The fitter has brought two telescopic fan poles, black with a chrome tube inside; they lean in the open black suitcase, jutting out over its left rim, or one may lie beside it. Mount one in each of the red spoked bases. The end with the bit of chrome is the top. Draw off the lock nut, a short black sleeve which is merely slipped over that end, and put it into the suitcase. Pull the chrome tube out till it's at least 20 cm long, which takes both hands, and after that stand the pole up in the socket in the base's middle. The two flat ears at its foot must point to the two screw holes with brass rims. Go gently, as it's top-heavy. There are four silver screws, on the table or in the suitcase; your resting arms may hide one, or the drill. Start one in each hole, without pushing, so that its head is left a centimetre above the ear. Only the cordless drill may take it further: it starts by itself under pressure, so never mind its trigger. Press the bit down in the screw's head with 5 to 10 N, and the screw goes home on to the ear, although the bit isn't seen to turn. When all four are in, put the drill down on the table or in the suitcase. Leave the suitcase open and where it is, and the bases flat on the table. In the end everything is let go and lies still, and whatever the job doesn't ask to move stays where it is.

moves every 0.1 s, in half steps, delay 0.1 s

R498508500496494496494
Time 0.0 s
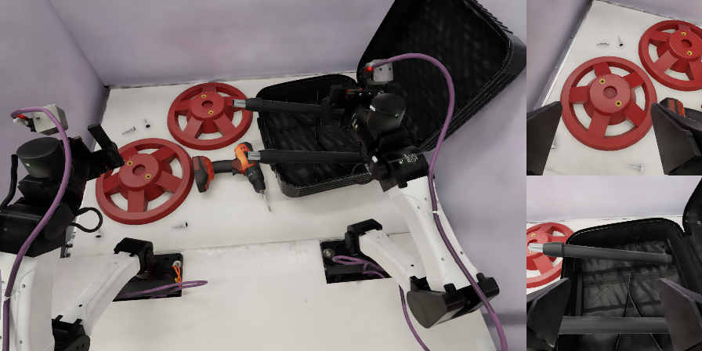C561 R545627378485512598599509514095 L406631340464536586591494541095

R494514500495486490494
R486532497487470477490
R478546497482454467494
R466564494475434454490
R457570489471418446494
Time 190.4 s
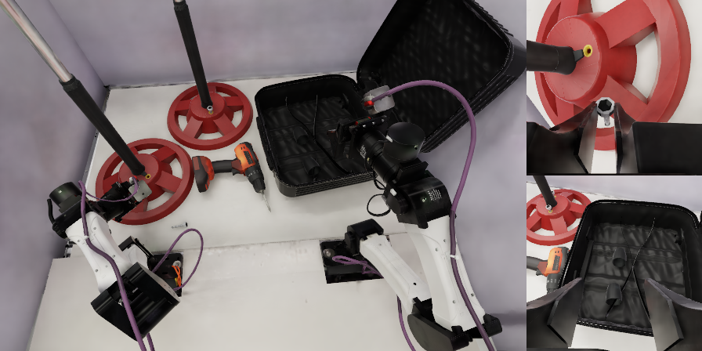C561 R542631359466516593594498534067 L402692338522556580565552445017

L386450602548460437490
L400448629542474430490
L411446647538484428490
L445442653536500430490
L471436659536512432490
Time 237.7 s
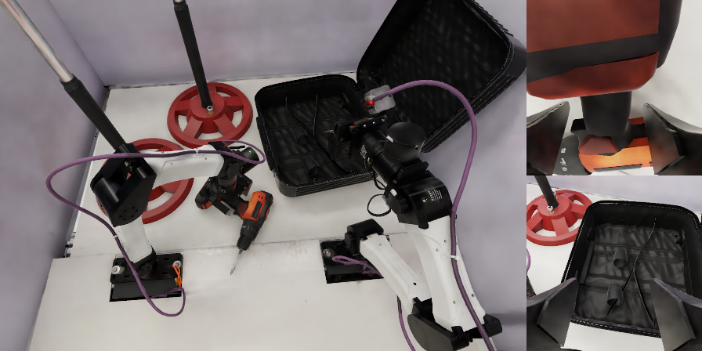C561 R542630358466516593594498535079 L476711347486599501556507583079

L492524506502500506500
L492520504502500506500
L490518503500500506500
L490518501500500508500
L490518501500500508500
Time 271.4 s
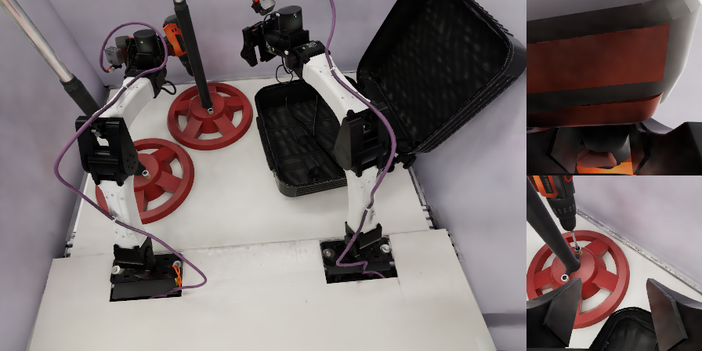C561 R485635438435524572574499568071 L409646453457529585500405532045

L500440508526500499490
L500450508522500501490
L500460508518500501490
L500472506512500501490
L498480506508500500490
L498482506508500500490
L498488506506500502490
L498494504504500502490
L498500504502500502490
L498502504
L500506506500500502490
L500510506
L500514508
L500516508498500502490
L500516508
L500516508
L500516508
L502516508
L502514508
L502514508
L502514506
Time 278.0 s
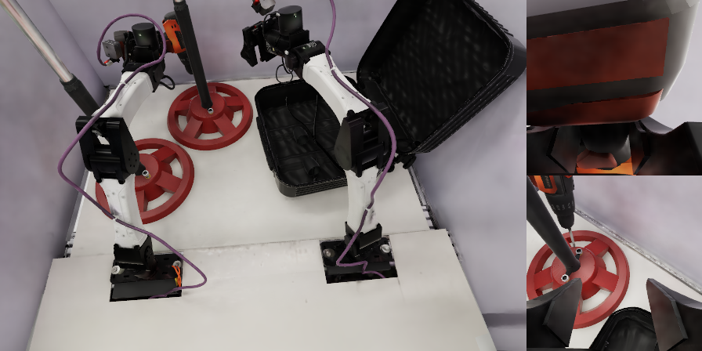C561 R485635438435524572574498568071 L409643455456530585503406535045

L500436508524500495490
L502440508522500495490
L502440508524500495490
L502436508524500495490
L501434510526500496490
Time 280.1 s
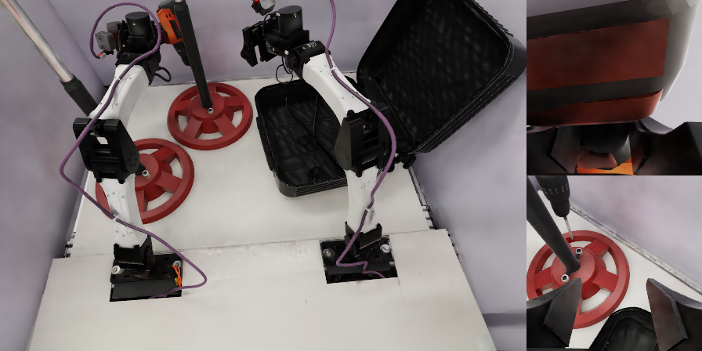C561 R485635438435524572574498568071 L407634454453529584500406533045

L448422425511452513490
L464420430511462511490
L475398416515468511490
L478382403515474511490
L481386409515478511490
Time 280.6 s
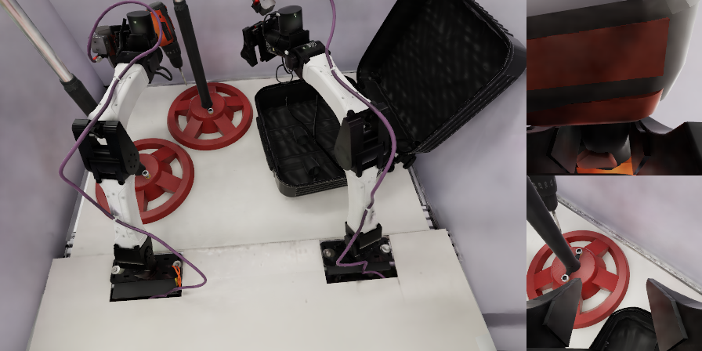C561 R485635438435524572574498568071 L401633448436529571500407537045

L482384403513484513490
L482388403511490515490
L487416421505494512490
L498424424501508516490
L508426428499520518490
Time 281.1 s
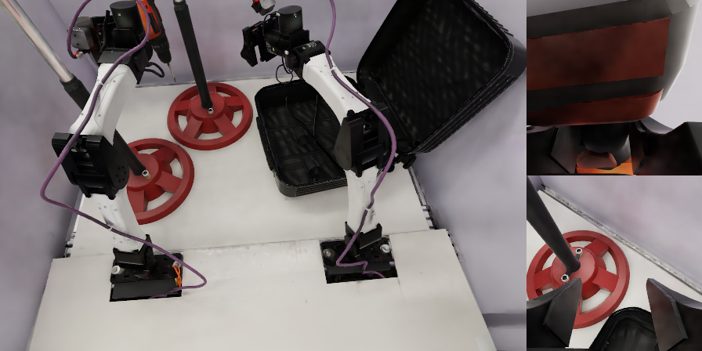C561 R485635438435524572574498568071 L399617434432523570503406534045

L524438433493536520490
L537438440493546520490
L553446451495552522490
L560462459495556522490
L576484470495554526490
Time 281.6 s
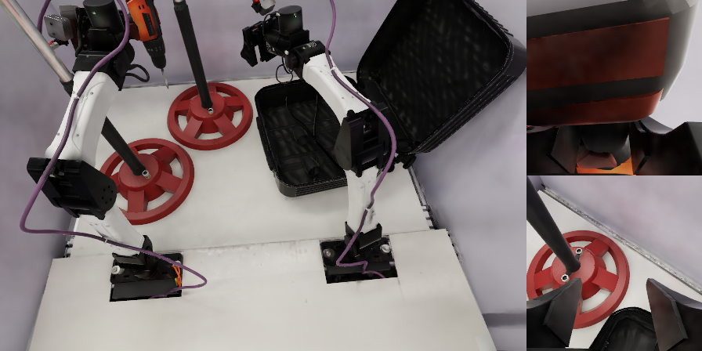C561 R485635438435524572574498568071 L403607422446522581516408536045

L587500479494554528490
L599512486498546530490
L609514488502540532490
L590500495509530525490
L589486489517520523490
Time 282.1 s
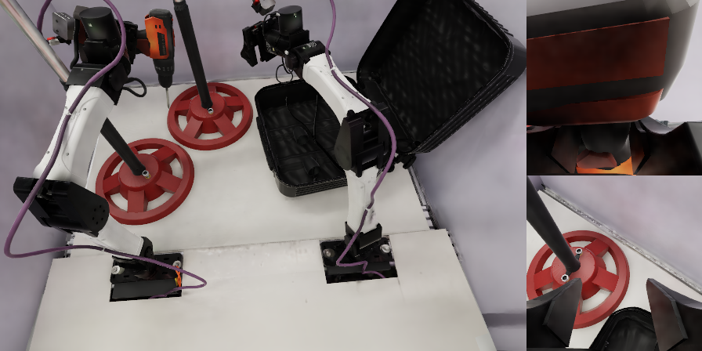C561 R485635438435524572574498568071 L416611415464527589536416540045

L579474479527510522490
L553462477529500518490
L546462461531492516490
L541458454533486514490
L526458459533482512490
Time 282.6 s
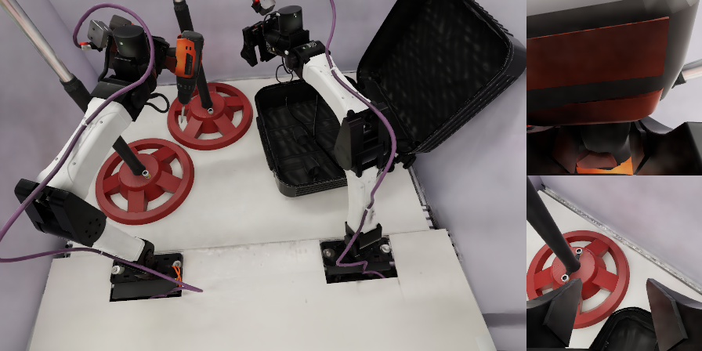C561 R485635438435524572574498568071 L432617410471525592549421537045

R494504496500498500500 L521464445529480512490
R488506491500496500500 L520468437529478510490
R489506489 L509472444528478506490
R469508474502486502500 L504480434526478503490
R450508457504478504500 L500484430524478501490
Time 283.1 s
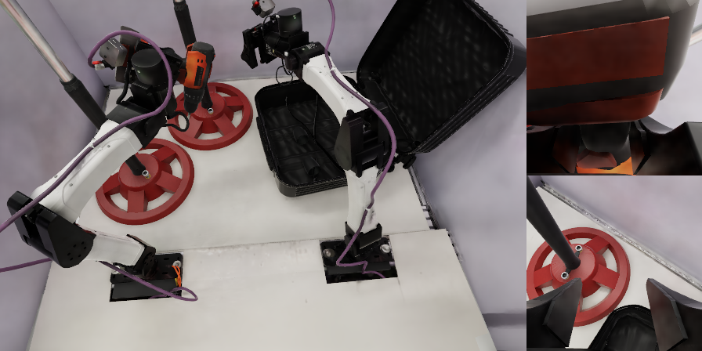C561 R485638438435525572574499568071 L439616398464514592553422533045

R447504455506476506500 L495490440520480501490
R429502444508468508500 L493500440516482501490
R421500439509464511500 L493504446514484501490
R418504435509462511500 L493514446512486501490
R414506429509460511500 L495526448506490502490
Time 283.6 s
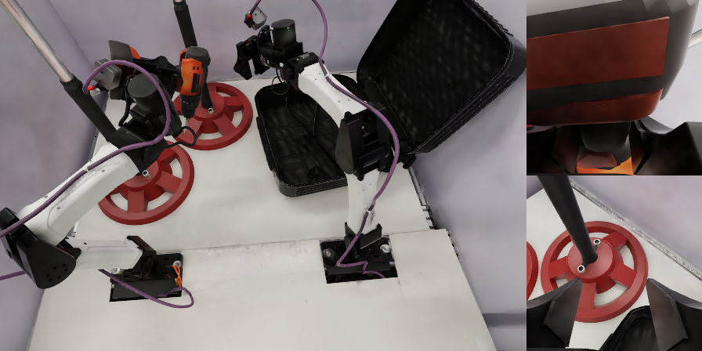C561 R478643430427525563566501575071 L438613385454505589548417529045

R410506425509458511500 L497532452504494502490
R412506423511456511500 L499536456502496504490
R431496440511464511500 L505538474500498506490
R433496440511464511500 L509544478498502508490
R431498438511464511500 L511550483495504510490
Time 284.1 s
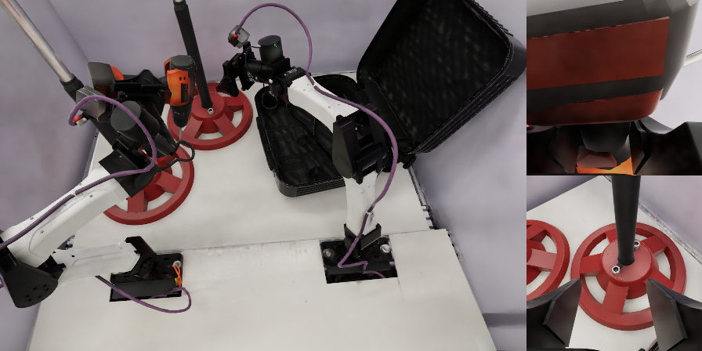C561 R466648418415521548550503587071 L432611372446501584539412526045

R422506429511460511500 L513558479493508512490
R431508438510466507500 L521558489491510518490
R430514436508464506500 L518556493493510518490
R429524438508464506500 L518556495493512518490
R424538434506460506500 L518562493493514520490
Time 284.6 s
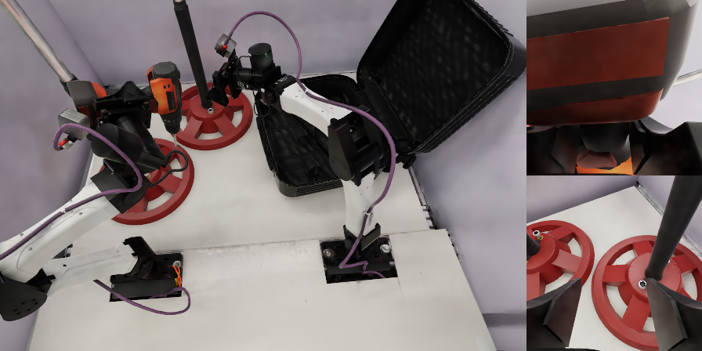C561 R456647408407515534535502594071 L425612363442501581531408523045

R435544444504466504500 L528558504491516524490
R431556442502464502500 L526556507493516524490
R429562442500464502500 L527554512495516526490
R422566435500462502500 L525560511494518530490
R433558444500468502500 L535558520492520534490
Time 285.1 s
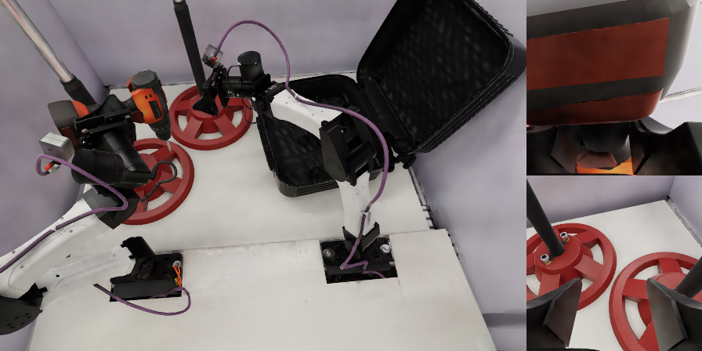C561 R447649398402510518518500598071 L417614355439501579522404518045

R431554440502466502500 L523556521494518536490
R431546440504464504500 L515554523496520536490
R435542444504466506500 L516558527496520540490
R439538448504468504500 L514558531498524542490
R450530455504472504500 L528556544497530546490
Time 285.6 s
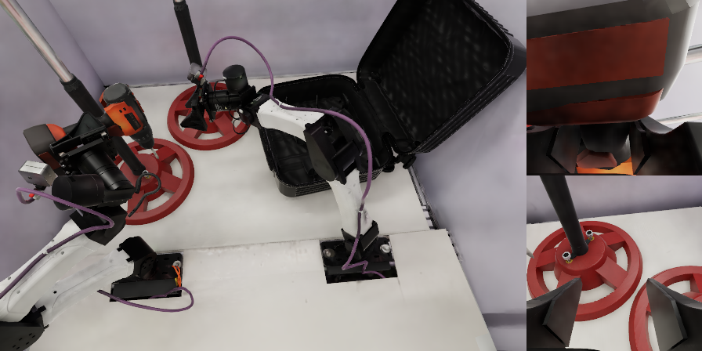C561 R437656388400509502502501600071 L403618346431501573513402513045

R460518468504478504500 L545556561491534552490
R471512478506484504500 L558560573485538551490
R477516485504488502500 L571560586481544551490
R481520487502490500500 L575560592479546549490
R483522489502490500500 L573560592477544545490
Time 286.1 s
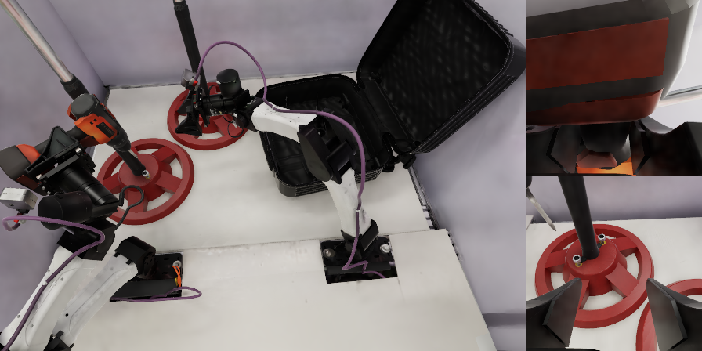C561 R434657385400507495495500600071 L392619338425492565513401503045

R483522489502490500500 L575558592476544539490
R483522489502490500500 L575558590476542535490
R484522491500492500500 L569558588476540531490
R488516491 L563558584476536529490
R496504496 L554558579479532525490
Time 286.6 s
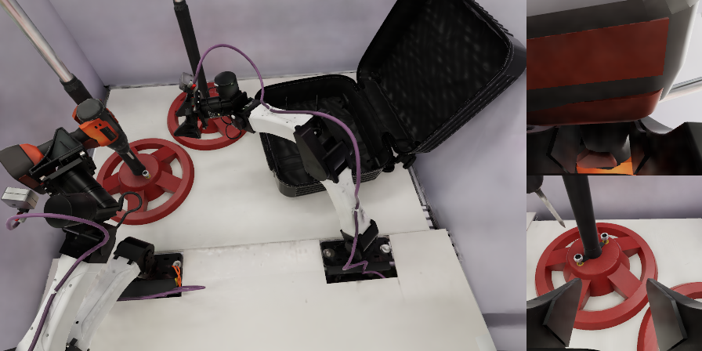C561 R432660383401507492491500600071 L392622339428485568522402502045

R500492500 L550556575479530523490
R500490502 L552552575481530521490
R502492504 L554548575481530519490
R502496502 L556544573481530519490
L554542571481530519490
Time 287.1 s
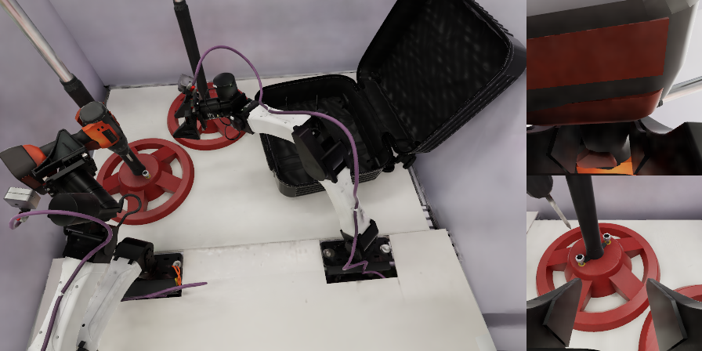C561 R431660383401506490490499600071 L391624340428484568524403503045

L552542569481528519490
L552542569481528517490
L548538565481526517490
L543524553487524513490
L532502532497520510490
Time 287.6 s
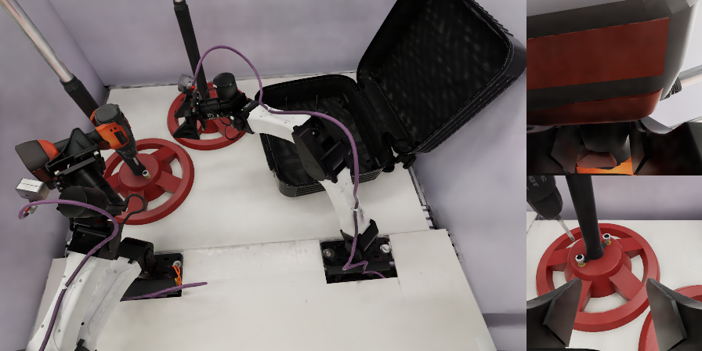C561 R431660383401506490490499600071 L394630347433488573529405511045

L521482511508514504490
L506466494516506499490
L495460486518498495490
L489460483518496495490
L489462481518494495490
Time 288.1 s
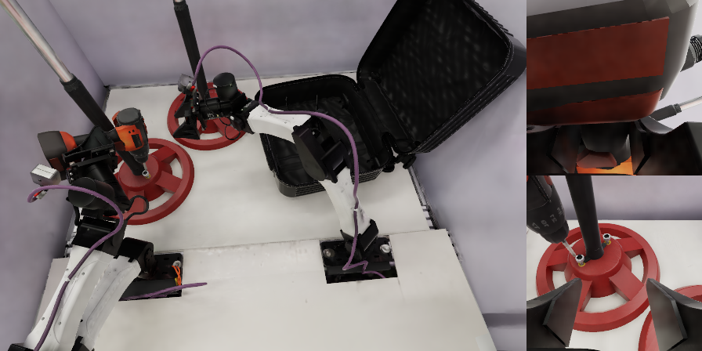C561 R431660383401506490490499600071 L399634352442491581535408515045

L489462483518494495490
L491464485516494495490
L489466487514494495490
L485466489518492495490
L483464489522492495490
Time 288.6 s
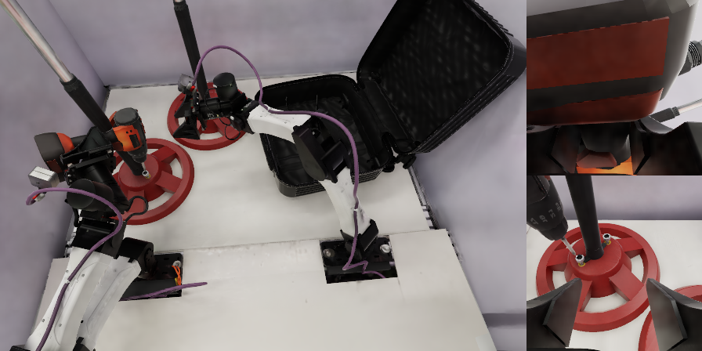C561 R431660383401506490490499600071 L398634351440490580534407514045

L485460489526492496490
L485456489528492496490
L491458489528496496490
L495464490524498495490
L496472492520498497490
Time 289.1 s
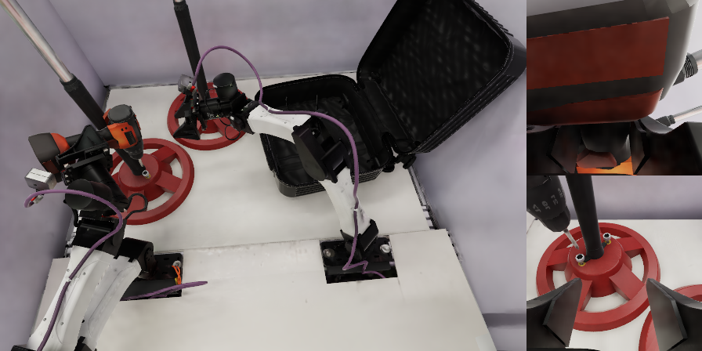C561 R431660383401507490490499600071 L396632350437488577533406512045

L498476494518500497490
R500496502 L498478494518500499490
R500496502 L500478496516500499490
L500478496516502499490
L500478496516502499490
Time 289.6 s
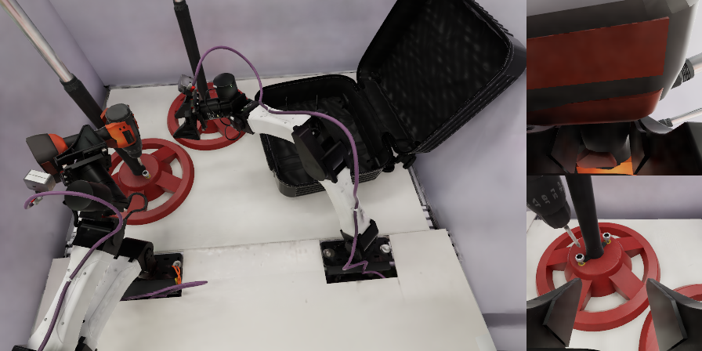C561 R431660383401507490490499600071 L396632350436487576532406511045

L500474494516502499490
L502470492518502499490
L504464492520504499490
L504462492520504497490
L503460490520502497490
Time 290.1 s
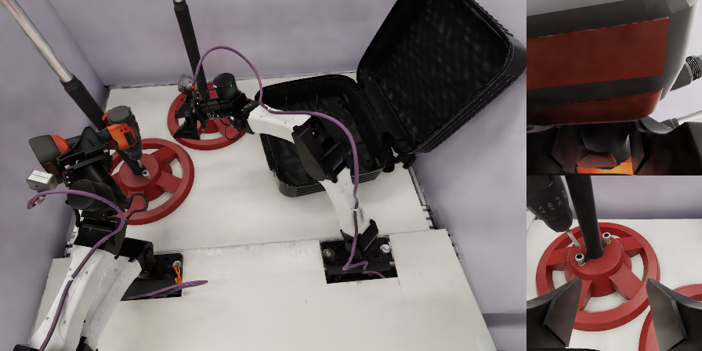C561 R431660383401507491490499600071 L395634350436488576533406513045

L503458490522502497490
L499460488520500497490
L499458488522500495490
L499458488522500495490
L499458486522500495490
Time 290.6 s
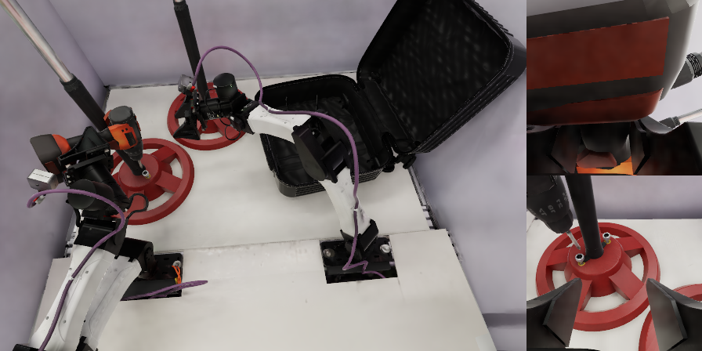C561 R431660383401507491490499600071 L396634351436488576533407513045

L497458486522500495490
L495458486522500495490
L495458486522498495490
L495458486522500495490
L497458486522500495490
L495458486522498495490
L497458486522500495490
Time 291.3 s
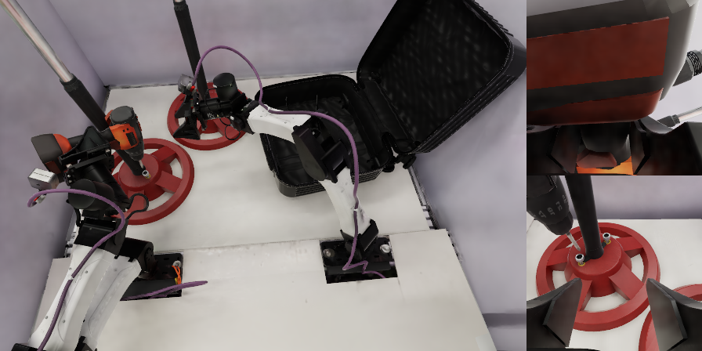C561 R431660383401507491490499600071 L396634351437488577534407513045

L495458486522500495490
L495458486522498495490
L497462486520500495490
L497468488520500495490
L497474486518500495490
L497482486516500497490
L499490488514500497490
L500498494512500497490
L502506502506500498490
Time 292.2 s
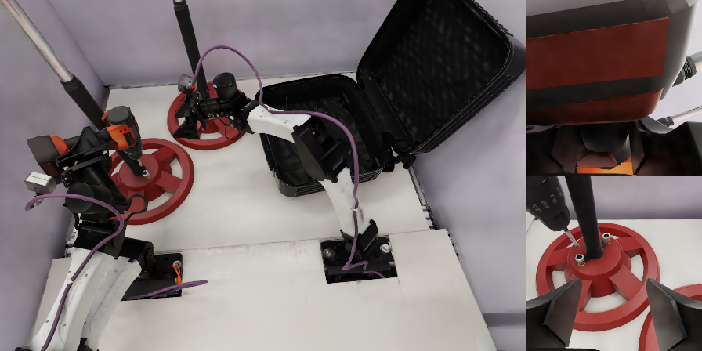C561 R431660383401507491490499600071 L396632349437486576533406510045

L501510510
L501506514502500498490
L501504516502500498490
L501498514
L503496512504500498490
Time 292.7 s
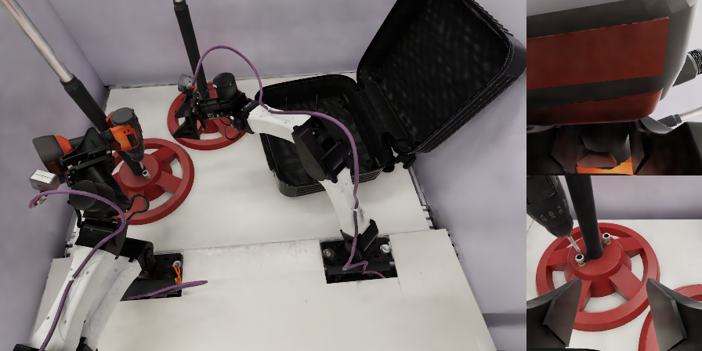C561 R431660383401507491490499600071 L396635351437489577534407514045

L503492512504500498490
L501488510506500498490
L500484508508500496490
L498478502510500497490
L498474498512500497490
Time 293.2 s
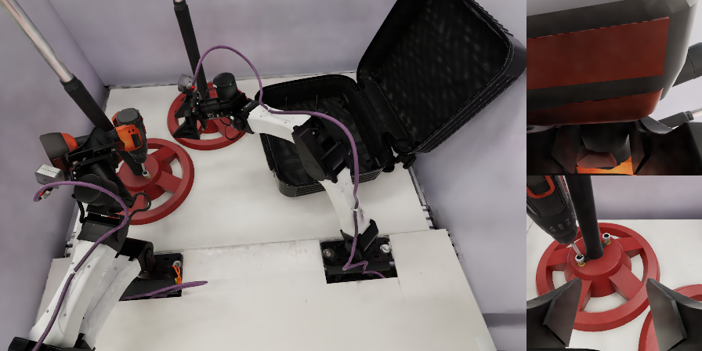C561 R431660383401507491490499600071 L397638354437492578535408519045

L496472496514498495490
L496470494516498495490
L494470494516498495490
L494468494516498495490
L494468494516498495490
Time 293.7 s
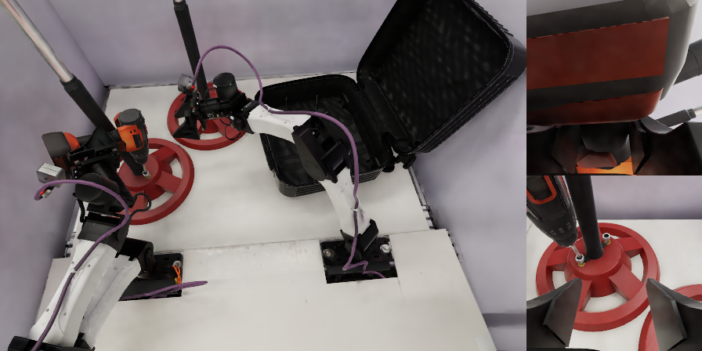C561 R431660383401507491490499600071 L397639355438493578535408520045

L496468494516498497490
L498468492516498497490
L498468492516498497490
L496468492516498497490
L494478494512498499490
L496486494508498498490
L496496496504498498490
L498506496500498500490
L496514496
L496520496496498500490
L494524496494496500490
L496524496494496500490
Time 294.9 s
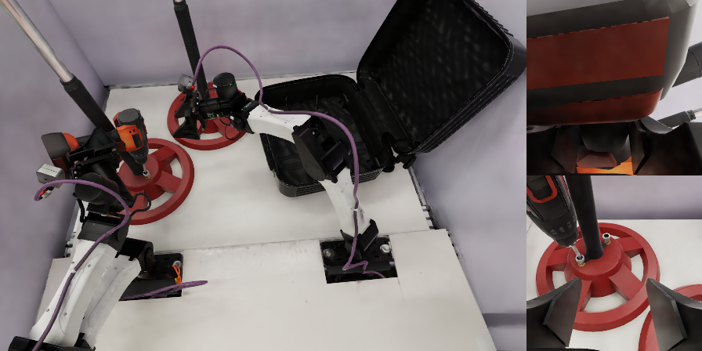C561 R431660383401507491490499600071 L397639354438493578534408520045

L496528498494498502490
L496534498494498502490
L498538498494498502490
L500542500494498502490
L500542502494498504490
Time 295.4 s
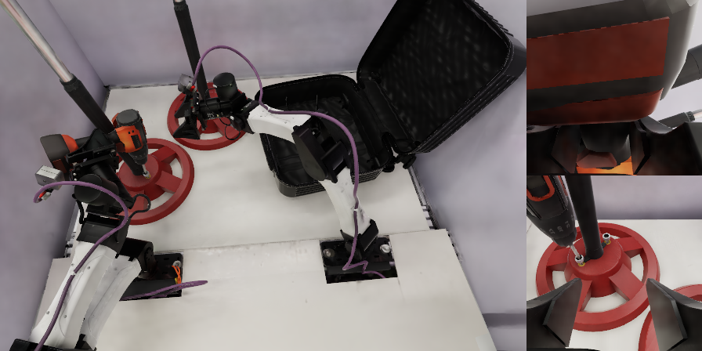C561 R431660383401507491490499600071 L397639354437494577533408519045

L498542502494498504490
L498540504494498504490
L498540504492498504490
L500540506492498504490
L502540506492498504490
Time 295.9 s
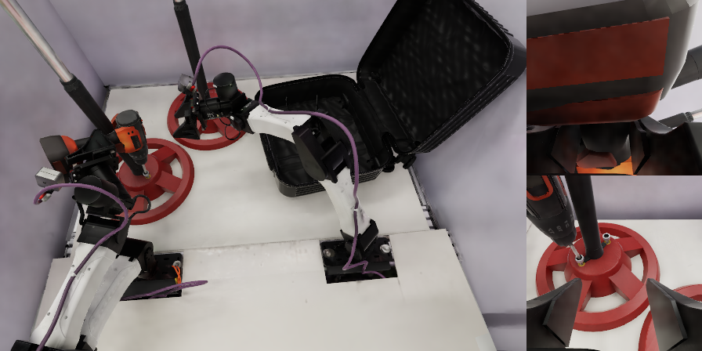C561 R431660383401507491490499600071 L396639353437493577533407518045

L500540506492498504490
L500536506490498503490
L502534506488500503490
L504530508488502503490
L504528508488502503490
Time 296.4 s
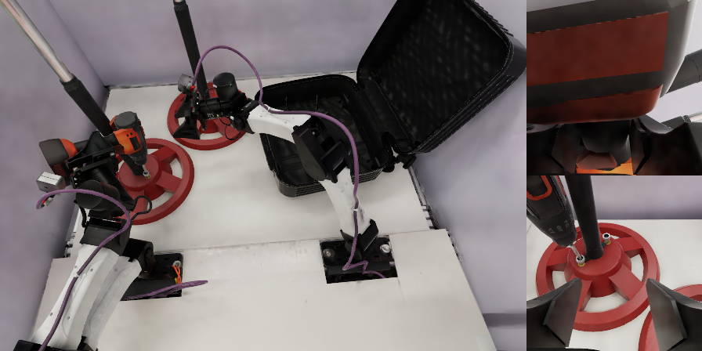C561 R431660383401507491490499600071 L396641352436491576532407516045

L504522508488502503490
L504510504492502504490
L504510504492502504490
L504510504492502504490
L504510504492502504490
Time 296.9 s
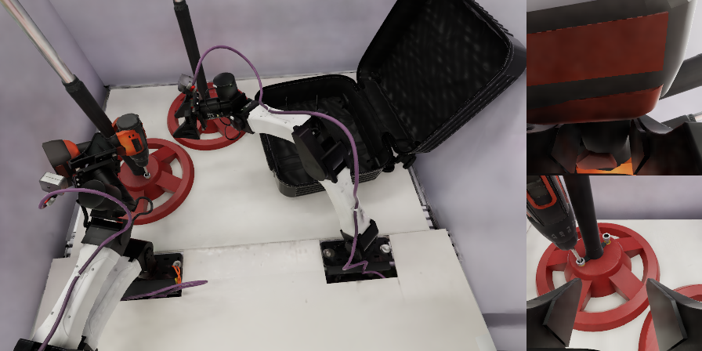C561 R431660383401507491490499600071 L396642353436492576532407517044

L504482500504502502490
L504452496516502501490
L504444494520502499490
L504436492524502499490
L503438488524502497490
L501438486524502495490
L501442486524502495490
L501446488522502495490
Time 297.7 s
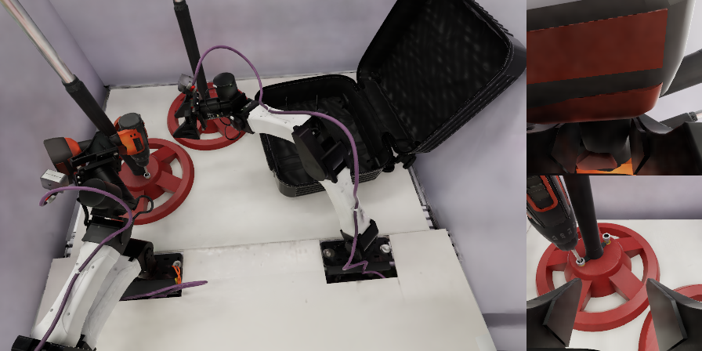C561 R431660383401507491490499600071 L397642354436492577534408518044

L501446488522502495490
L501446486522502495490
L501446488522502495490
L501446486522502495490
L499446486522502495490
L501446486522502495490
L501448488522502495490
L499450488520500495490
L499452490520500495490
L499454488520500495490
L497454488520500495490
L497456486520500495490
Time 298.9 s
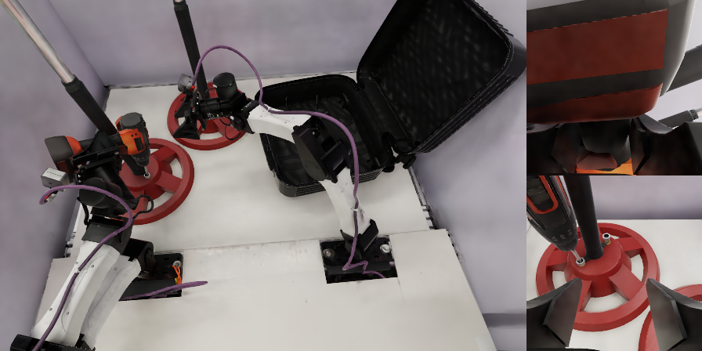C561 R431660383401507491490499600071 L397642354437492577535408519044

L497458488516500495490
L497464490512500495490
L498462492506500496490
L500462496504500496490
L502456496
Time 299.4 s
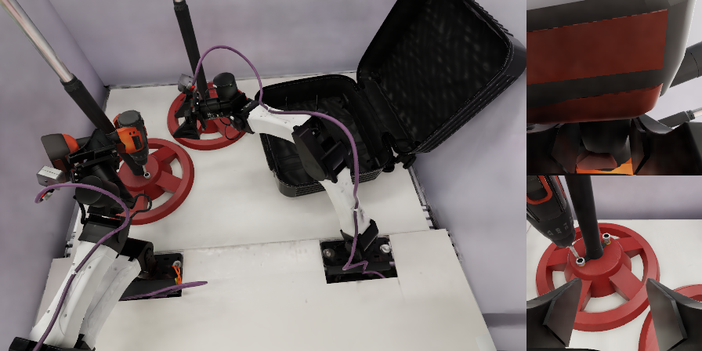C561 R431660383401507491490499600071 L397639354437492577535408519044

L504450498506498496490
L502458498506498496490
L496466496506494496490
L490480493506492496490
L488488495506492496490
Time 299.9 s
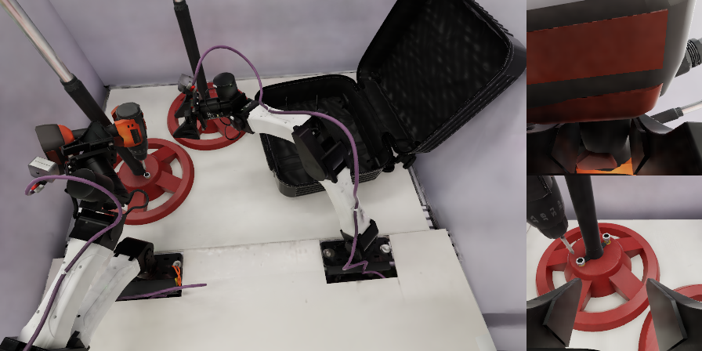C561 R431660383401507491490499600071 L399632354440492579536408518044

L490494495506492496490
L490494497506494496490
L490492495506494496490
L490492495506494496490
L492490496508494496490
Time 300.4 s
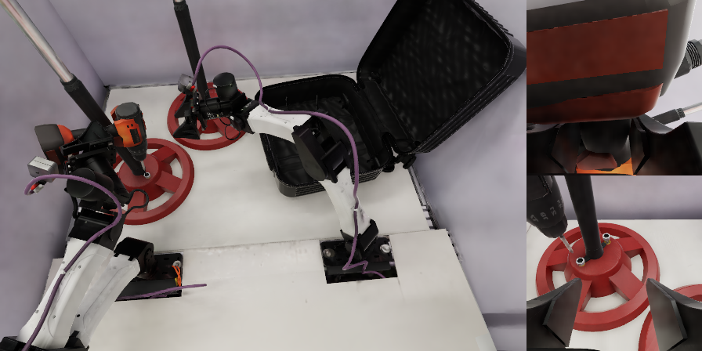C561 R431660383401507491490499600071 L399632354439493579536409520044

L492486496510494495490
L494484496510496497490
L496482496512498497490
L498480496512500497490
L500480496512502497490
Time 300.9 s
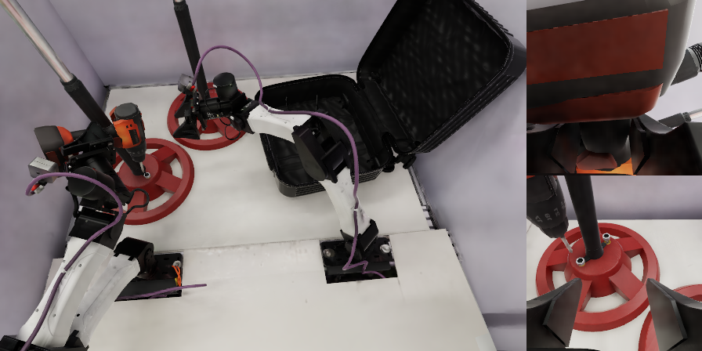C561 R431660383401507491490499600071 L398633354437495577535409522044

L500480496512502497490
L502476494512502497490
L506472492512502497490
L507466484512500495490
L505460474512498493490
L494456458513494491490
L479452445515490489490
L460456432517484485490
L450466429515482483490
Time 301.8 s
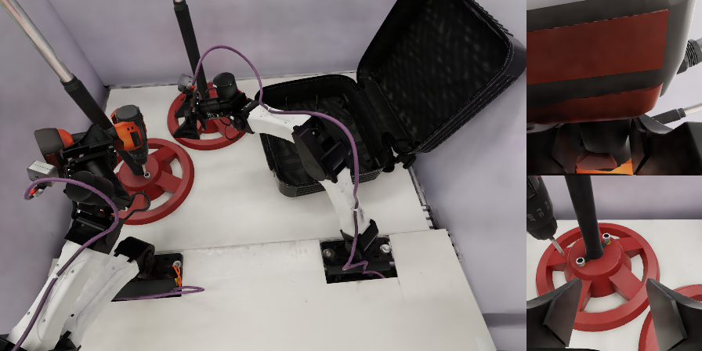C561 R431660383401507491490499600071 L399631350437495577533408521044

R494488496500496506500 L446480433511480483490
R488476491497492514500 L449492443507480482490
R479458485497484524500 L447500451505476484490
R471444478496478534500 L450506461505476484490
R467452478494476534500 L450512467505474484490
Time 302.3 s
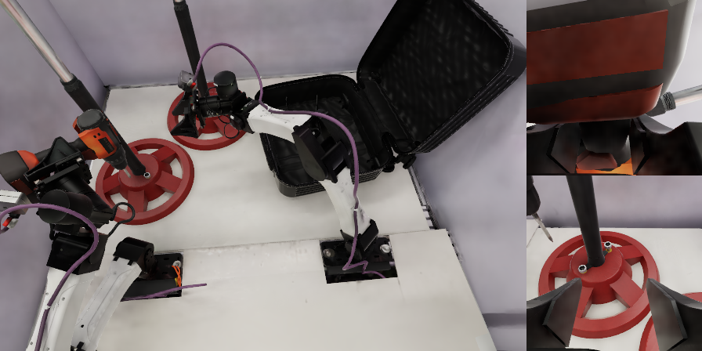C561 R431654382401500489489498599071 L388625335424496565521404517044

R467476478492476528500 L452510471509474484490
R475512483489482515500 L455500481517478485490
R481528485490488505500 L457492489523478487490
R487534487492492500500 L454486503527478488490
R487536489494494498500 L453484513529476488490
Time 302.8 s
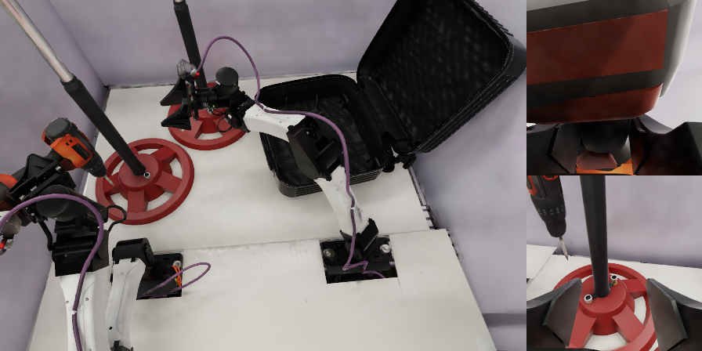C561 R429645381403484480481496598071 L377628328411501545509402520044

R486540491494494496500 L454488529527474488490
R486542491492494496500 L454488537527472488490
R486542493492496494500 L456484542527468488490
R490534495494498496500 L458480540527464488490
R494516498 L466470540529466492490
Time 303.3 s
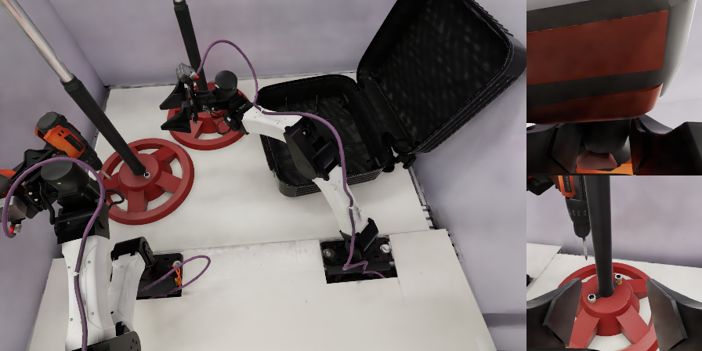C561 R428648380404484478478498597071 L368636337405513529495404526044

L474460541532468496490
L482454539536476498490
R502498502 L484454535538480498490
L485454517536482500490
R502498502 L487456511532488502490
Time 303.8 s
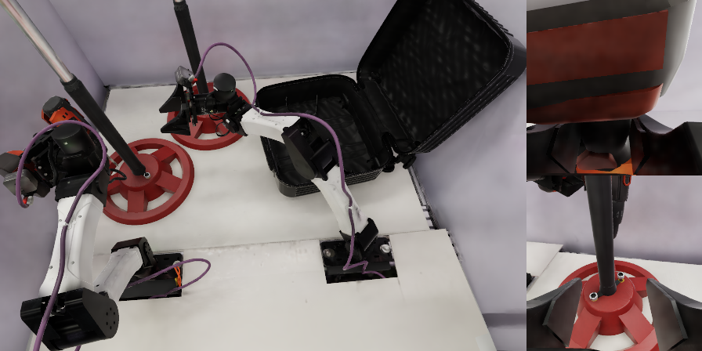C561 R427649379404484477477499597071 L365638351405520525487404526044

L487458509530492502490
L489458511530494502490
L489458511528494502490
L489460509528496504490
L490458505528494504490
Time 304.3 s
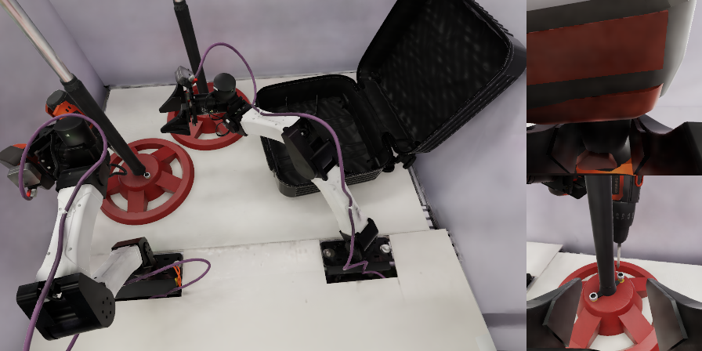C561 R427649379404484477477499597071 L365639356407522529485404524044

L488456503530494504490
L486458499528492504490
L486462497528492504490
L484464493526490503490
L485462489528488506490
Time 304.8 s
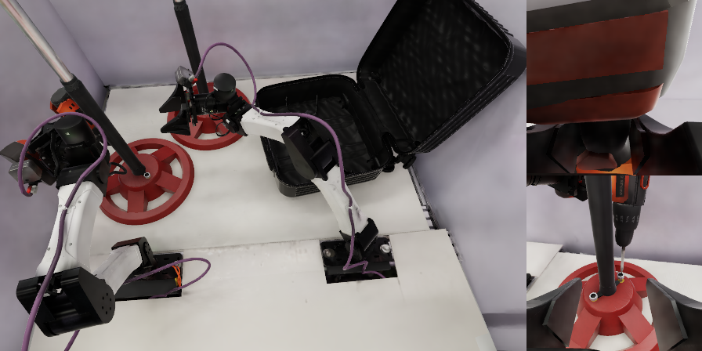C561 R427649379404484477477499597071 L365640359409523534484404524044

L485464485526486505490
R502496500 L485464483526484505490
R502496500 L485466483524484505490
R502496502 L485468483524484505490
R500492502 L485468483524484505490
